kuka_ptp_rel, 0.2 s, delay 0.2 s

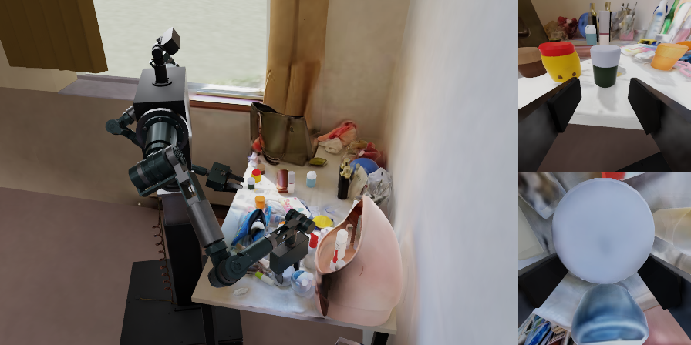R joints -62 43 45 -99 53 88 -87, 394 -384 18, 0 1 -100, 84 55 1, 76. L joints -30 -105 117 -109 13 -16 21, 278 200 24, 93 -26 -27, -27 -96 0, 50. Camera 149 -1369 1162, 11 82 -56, 99 -14 0

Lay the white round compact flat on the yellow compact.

R: PTP_REL {A1 2.63, A2 0.27, A3 0.64, A4 -2.78, A5 1.92, A6 4.97, A7 2.63}
R: GRIP(72.5)
L: GRIP(49.0)
